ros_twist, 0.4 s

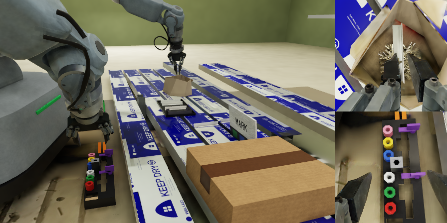R 185 -108 138, -13 54 -83, 97 23 0, 64. L 443 630 173, 9 33 -94, 96 -28 -1, 12. Camera 379 -722 448, 1 94 -34, 100 -1 0

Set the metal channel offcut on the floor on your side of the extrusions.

right_twist: {linear: {x: 0.000, y: 0.000, z: 0.000}, angular: {x: 0.00, y: 0.00, z: 0.00}}
right_gripper: {position: 0.062}
left_twist: {linear: {x: -0.102, y: -0.023, z: 0.062}, angular: {x: -0.09, y: 0.07, z: -0.53}}
left_gripper: {position: 0.041}
